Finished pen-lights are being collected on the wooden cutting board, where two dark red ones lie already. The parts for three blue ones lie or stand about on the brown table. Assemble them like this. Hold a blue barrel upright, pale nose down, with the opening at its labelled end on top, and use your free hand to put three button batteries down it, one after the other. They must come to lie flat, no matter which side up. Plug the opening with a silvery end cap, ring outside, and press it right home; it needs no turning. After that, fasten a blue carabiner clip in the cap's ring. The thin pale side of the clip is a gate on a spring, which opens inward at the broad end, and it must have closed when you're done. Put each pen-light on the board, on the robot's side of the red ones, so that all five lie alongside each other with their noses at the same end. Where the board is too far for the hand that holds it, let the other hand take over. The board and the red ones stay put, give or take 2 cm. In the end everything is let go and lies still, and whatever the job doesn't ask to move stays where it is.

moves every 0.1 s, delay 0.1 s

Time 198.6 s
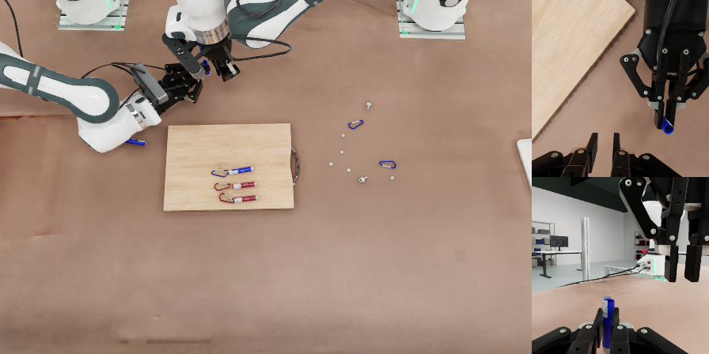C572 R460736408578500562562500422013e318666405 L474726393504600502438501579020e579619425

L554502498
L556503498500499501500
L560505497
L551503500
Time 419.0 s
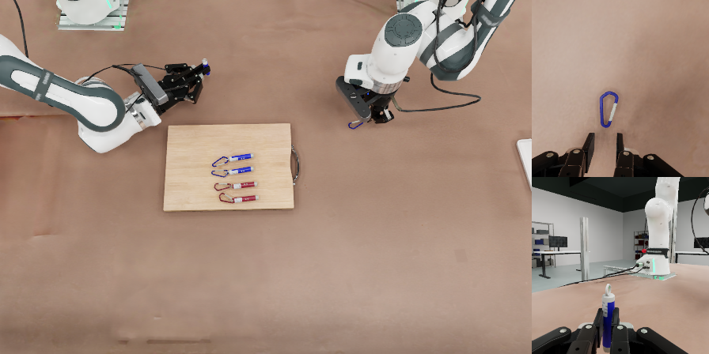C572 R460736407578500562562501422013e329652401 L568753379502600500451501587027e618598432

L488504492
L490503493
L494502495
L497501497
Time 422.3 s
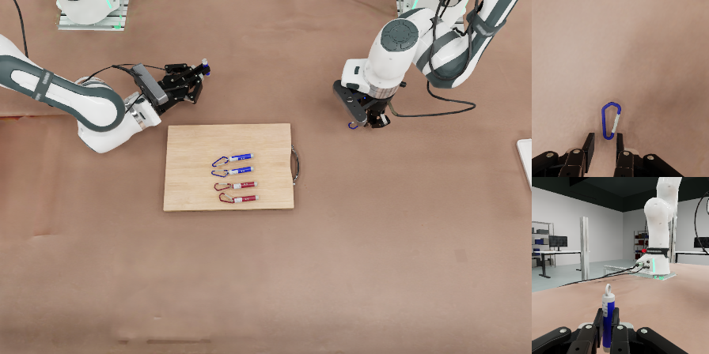C572 R460736407578500562562501422013e329652401 L567756377502600499453501588027e618600428

L495510500
L495510501
L494510501
L494510501
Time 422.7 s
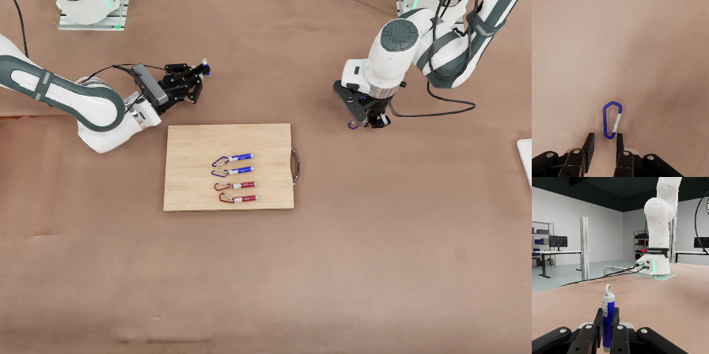C572 R460736407578500562562501422013e329652401 L567756376502600499453502588027e618600428

L494510500
L495510500
L495510501
L496508501
L496506500
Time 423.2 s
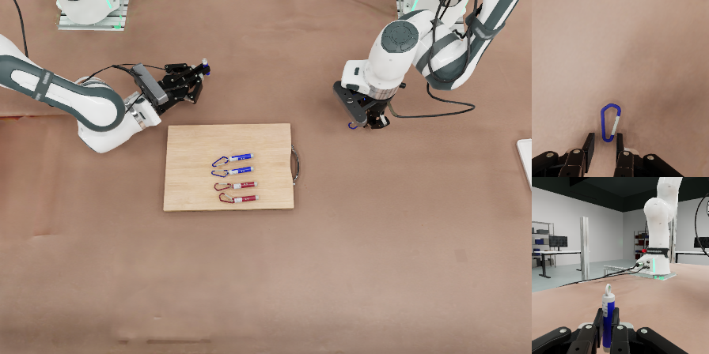C572 R460736407578500562562501422013e329652401 L566757377500600500452501588027e617600427

L497502498
L497501498
L497501498
L498501498
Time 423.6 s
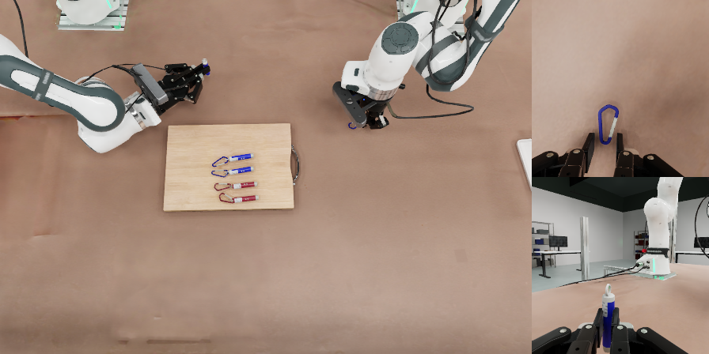C572 R460736407578500562562501422013e329652401 L566758377500600500452500588027e618601426

L499501499
hold
hold
hold
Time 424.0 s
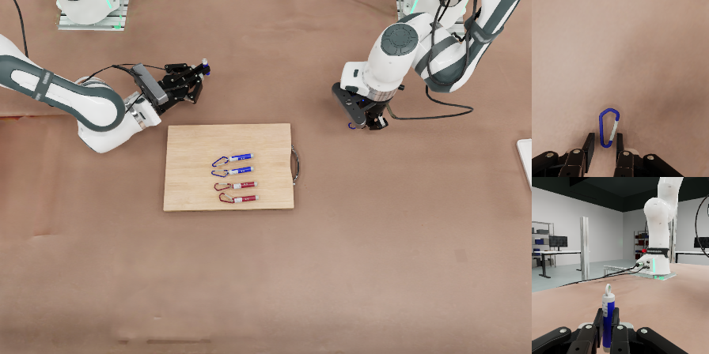C572 R460736407578500562562501422013e329652401 L565758376499600500452500588027e618601426

hold
L500500501
L500499500
L499499500
L498499500
L498500500
hold
L499501501
hold
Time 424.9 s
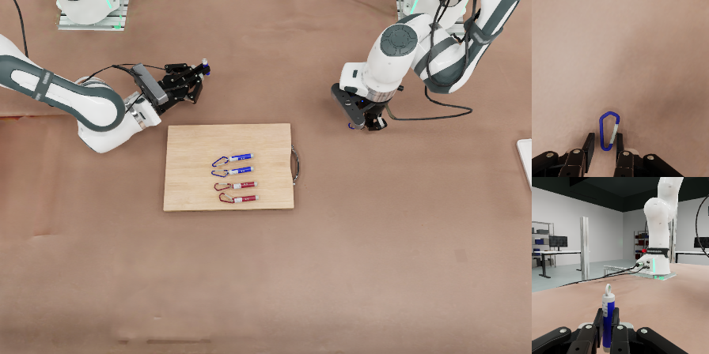C572 R460736407578500562562501422013e329652401 L565758376499600500452500588027e618601425

L501501501
L501501501
L501501502
L501501502
L501501502
L501501502
L501501502
L501501502
L502500502
L502499502
L503499503
L504499503
L504500503
L504500503
L504501503
L504501503
L504501503
L504501503
L504501503
L504501503
L504501503
L504501503
L504501503
L504501503
L504490503
L504479503
L505480504
L507480503
L510486502499502497500
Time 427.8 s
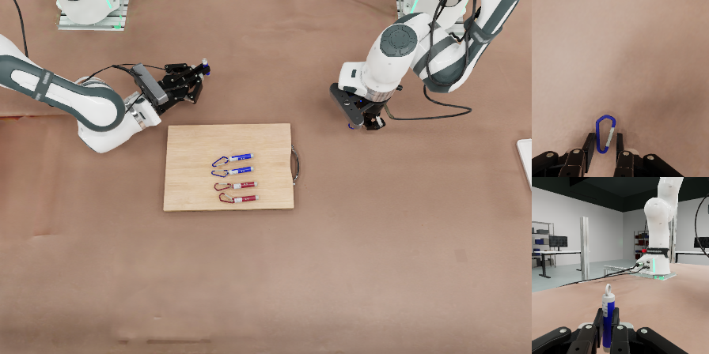C572 R460736407578500562562501422013e329652401 L563757376498600501451498587027e618601425

L511491502499502497500
L511491502499502497500
L511494502499502497500
L511496502499502497500
L511498502499502497500
L510499502499502497500
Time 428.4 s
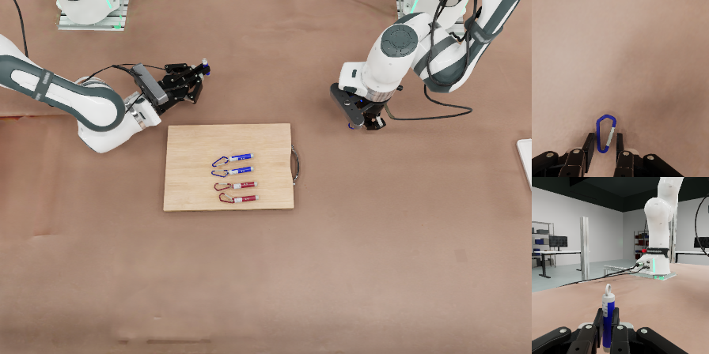C572 R460736407578500562562501422013e329652401 L563757376498600501451498587027e618601425

L508499503
L507499503
L506499503
L505499503
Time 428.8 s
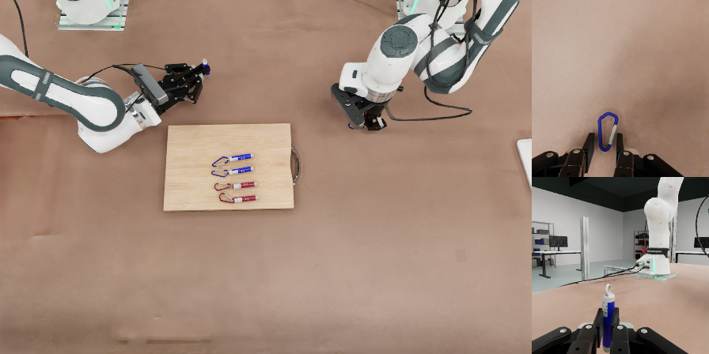C572 R460736407578500562562501422013e329652401 L564758376499600501452499588027e618602425

L505500503
L505501503
L505501503
L505501503
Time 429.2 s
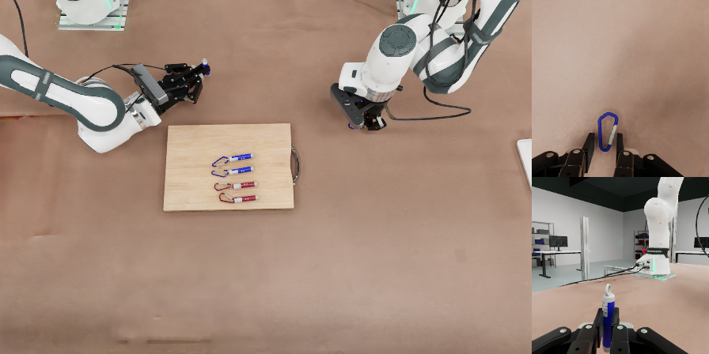C572 R460736407578500562562501422013e329652401 L564758376499600500452499588027e618602425

L506501503
L506501503
L506501503
L506501503
L506501503
L506501503
L506490503
L507479504
L508479504
L509480504
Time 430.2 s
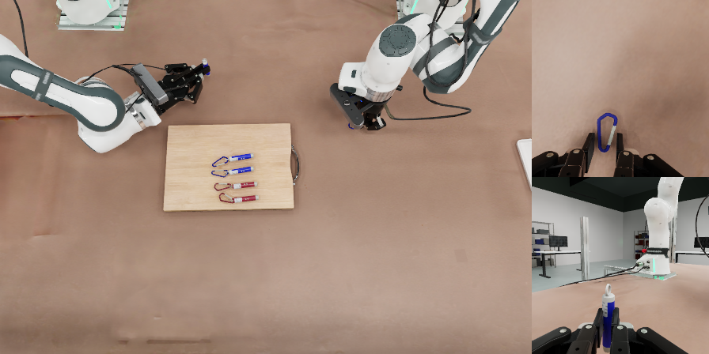C572 R460736407578500562562501422013e329652401 L564758376498600501451499587027e618601425

L512486502
L513491503499502497500
L512492503499502497500
L512494503499502497500
L512497503499502497500
L512498503499502497500
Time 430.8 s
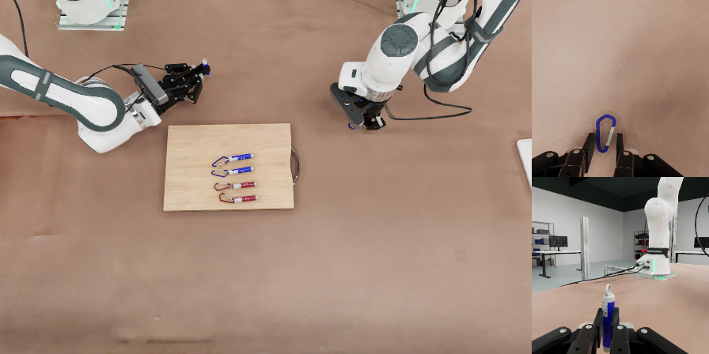C572 R460736407578500562562501422013e329652401 L563757376498600501451498587027e618601425

L511499504499502498500
L509499504
L507499504
L506499504
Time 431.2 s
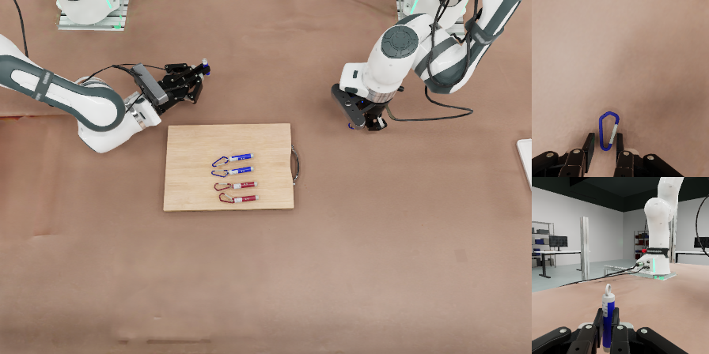C572 R460736407578500562562501422013e329652401 L565758376499600501452498588027e618601425

L506500504
L506500504
L506501504
L506501504
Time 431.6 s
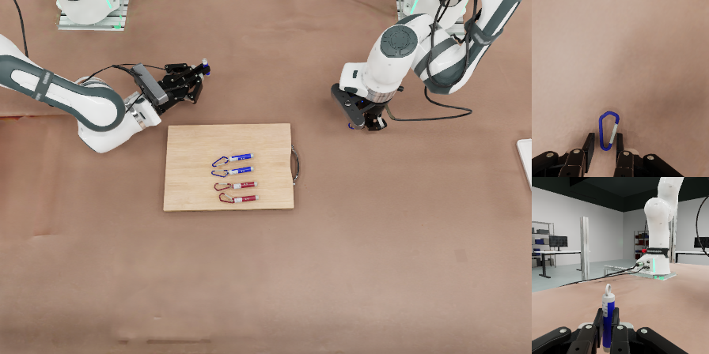C572 R460736407578500562562501422013e329652401 L565758376499600501452499588027e618602425

L506501504
L506501504
L506501504
L506501504
L506501504
L506501504
L506501504
L506501504500500499473
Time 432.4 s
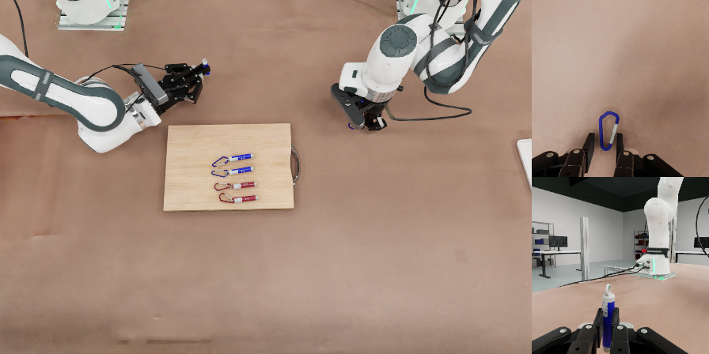C572 R460736407578500562562501422013e329652401 L565758376499600500452499588027e618602425

L506501504500500499473
L506488504500500499475
L505473507500500499488
L497456510500494499488
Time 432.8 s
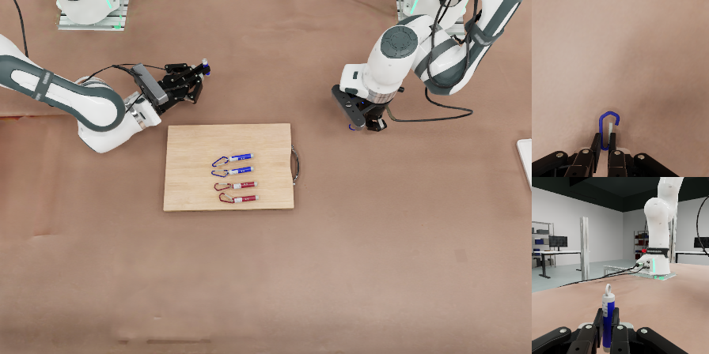C572 R460736407578500562562501422013e329652401 L565758375499600500451499587013e618601426

L493441511500489498488
L487443512498487496490
L481451514497487495490
L475462517497487495490
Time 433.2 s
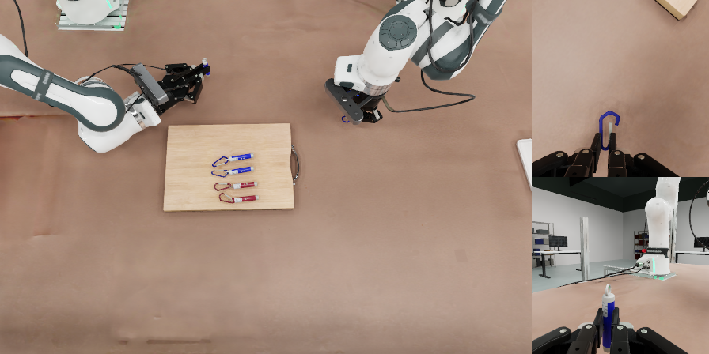C572 R460736407578500562562501422013e329652401 L558749377496600503443495582013e617598432

L481474516498489496490
L478479516499489497490
L475480516500488497490
L469478517500486497490
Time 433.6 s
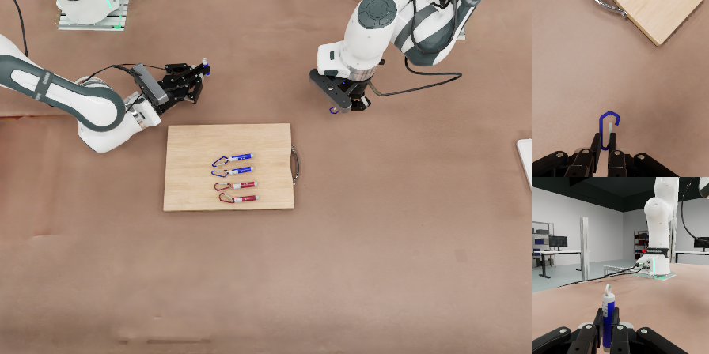C572 R460736407578500562562501422013e329652401 L549742381498600500434498575013e614596438

L474481515500489498490
L471481516500489498490
L469483517501488498490
L464482518501487498490
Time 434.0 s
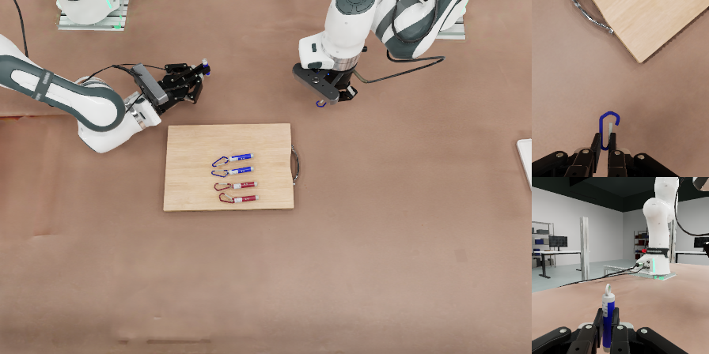C572 R460736407578500562562501422013e329652401 L538738384498600499424499565013e611596439

L471486516501490498490
L468486515501490498490
L467486515501489498490
L462485515501488498490
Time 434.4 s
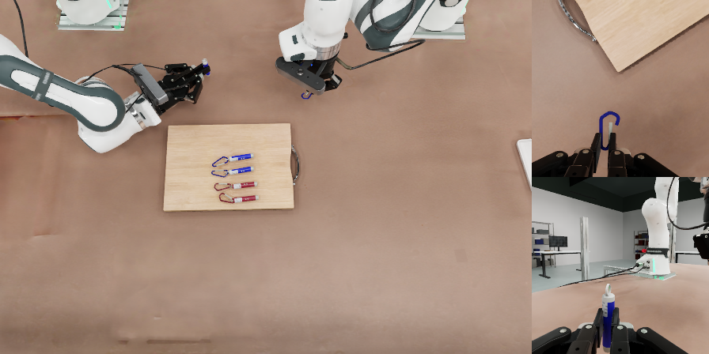C572 R460736407578500562562501422013e329652401 L528734389498600499417499556013e609597439

L470487512501491498490
L468487513501491498490
L467486512501489498490
L463484513501488498490
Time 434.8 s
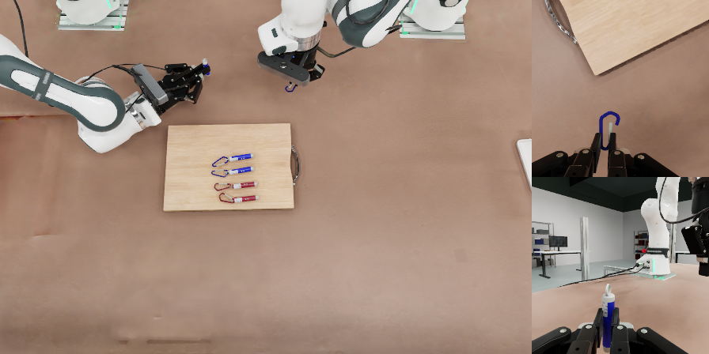C572 R460736407578500562562501422013e329652401 L518731392498600500412499547013e606598436

L470486511500491498490
L468485511500491498490
L467485512500490498490
L462483513500488498490
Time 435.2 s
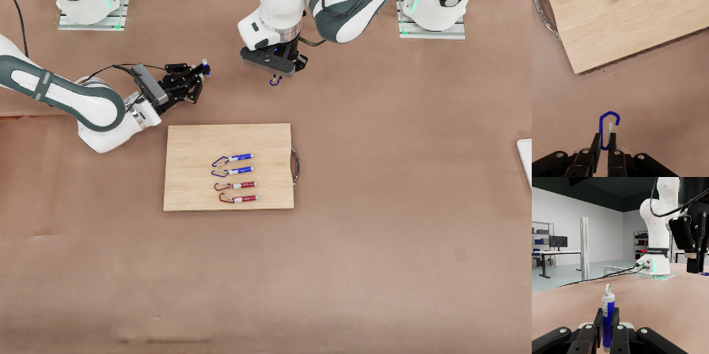C572 R460736407578500562562501422013e329652401 L506729396499600500406499535013e602601433

L469484511500491498490
L466483512500490499490
L464483512500489499490
L460481513500488499490
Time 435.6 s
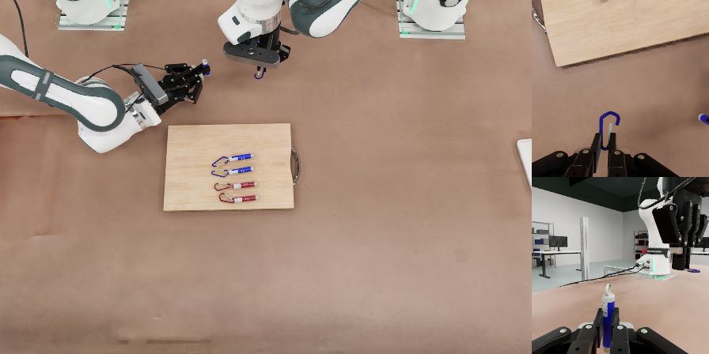C572 R460736407578500562562501422013e329652401 L496726400499600500403499524013e597604431

L468483511500491498490
L465484512500491498490
L462486512500490499490
L457487514500488499490
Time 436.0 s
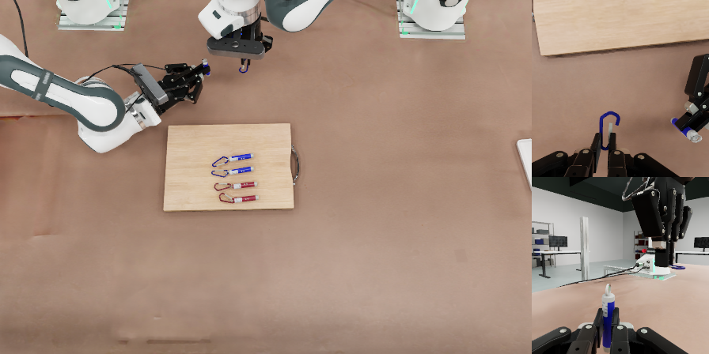C572 R460736407578500562562501422013e329652401 L485724403499600500401499512013e591608429

L465487512501491499490
L465490513501491499490
L467492511500491499490
L468492510500491499490
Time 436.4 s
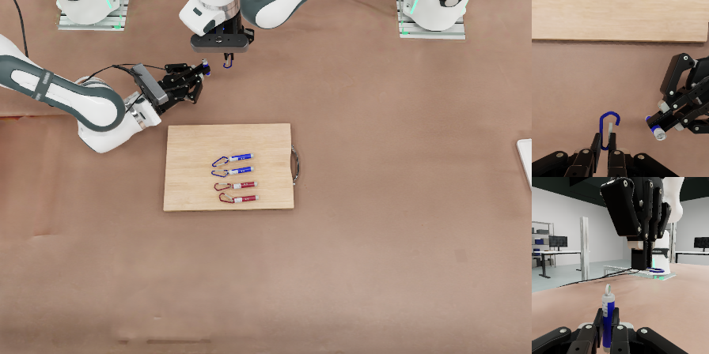C572 R460736407578500562562501422013e329652401 L475725407500600500400500500013e583614428

L470491510500493499490
L474489509500494500490
L479487507500496500490
L486488504
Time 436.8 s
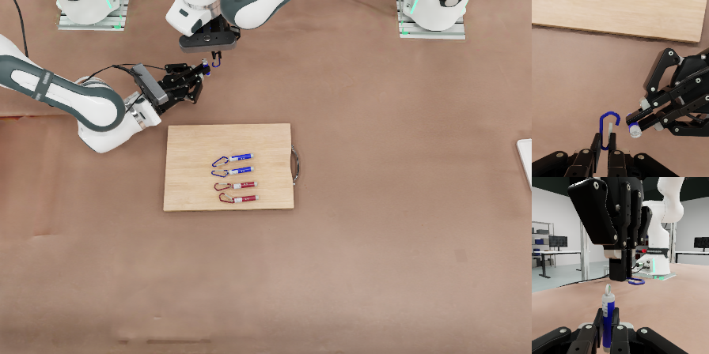C572 R460736407578500562562501422013e329652401 L467727410500600500400500492013e577619428

L491489503
L494490502
L496491503
L496490503
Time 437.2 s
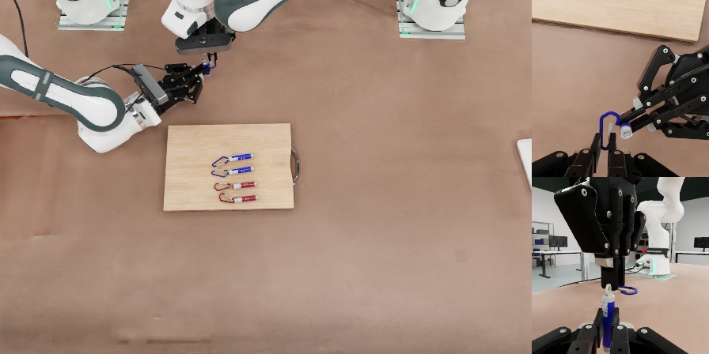C572 R460736407578500562562501422013e329652401 L465729410500600500401500490013e575622427

L496489503
L495489503
L495487503
L495485502
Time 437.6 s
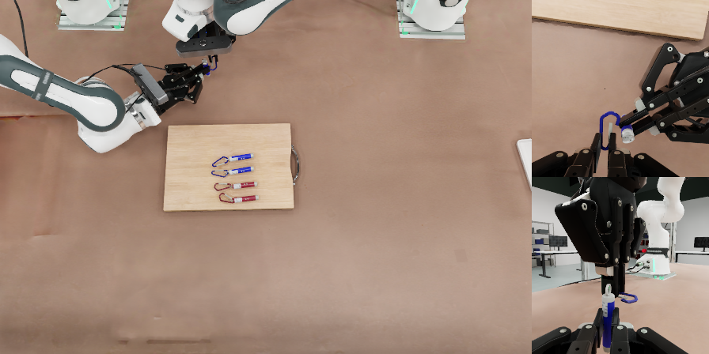C572 R460736407578500562562501422013e329652401 L465732410501600501401501490013e574623427

L495483502
L494482502
L494482502
L494482502
